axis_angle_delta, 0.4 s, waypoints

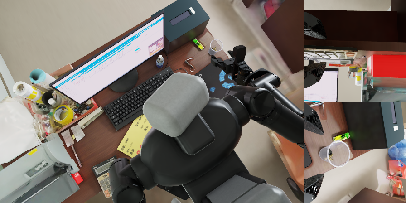R 255 -467 96, 73 -23 -65, -30 -95 0, 85. L -48 377 8, 99 9 -13, 13 2 99, 51. Camera 63 93 1232, 15 -9 -98, -54 -84 0

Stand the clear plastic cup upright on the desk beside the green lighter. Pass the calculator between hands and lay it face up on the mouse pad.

right position: -0.6 0.2 0.8; rotation: 0.13 -0.89 -0.43 0.2
left position: 1.0 0.5 0.0; rotation: 0.98 -0.07 -0.18 0.4; gripper: 5.0
